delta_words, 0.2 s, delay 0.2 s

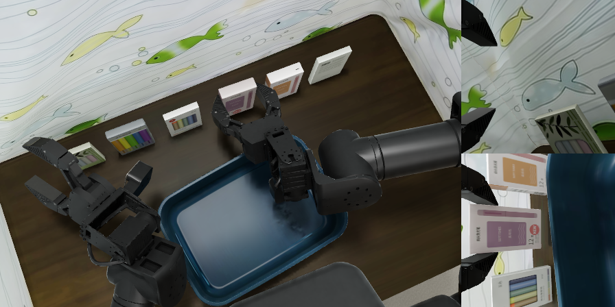R 14 913 356, -33 50 80, -93 -3 -36, 75. L -363 817 196, -85 3 52, -26 84 -48, 97. Camera 1032, 0 97 24, 100 0 0

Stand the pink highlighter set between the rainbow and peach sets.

R left 5 down 15 away 3 tipaway 1 ccw 1 tipright 2 close 7 L right 0 tipaway 0 open 1
